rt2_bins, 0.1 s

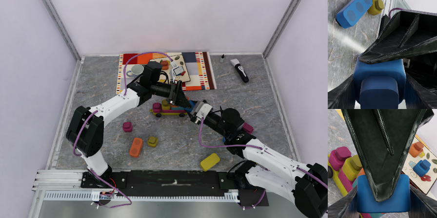R 258 -70 219, 62 78 -3, 72 -55 43, 41. L 264 -65 224, -10 -96 -26, -58 -15 80, 42. Camera -167 8 951, 49 3 -87, 1 -100 -3

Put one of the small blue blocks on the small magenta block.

0 128 128 127 128 129 128 184 128 128 126 128 130 128 183
